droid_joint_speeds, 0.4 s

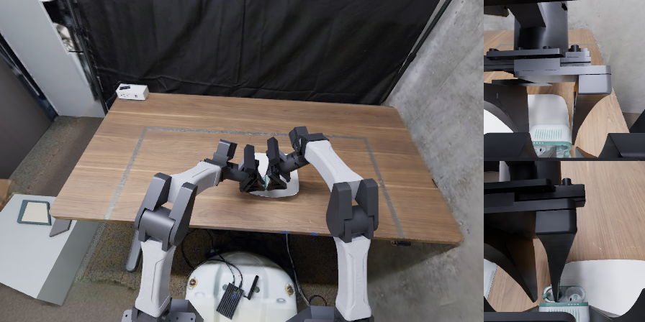R joints 12 133 116 -63 -47 -75, 447 -60 79, -4 73 -68, 100 2 -3, 58. L joints -19 122 83 -8 60 45, 425 -31 83, 5 -93 -37, -100 -4 -2, 24. Camera -54 44 826, 62 0 -78, 4 -100 3

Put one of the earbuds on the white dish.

[0.00, 0.00, 0.00, 0.00, 0.00, 0.00, 0.76, 0.00, 0.00, 0.00, 0.00, 0.00, 0.00, 0.69]
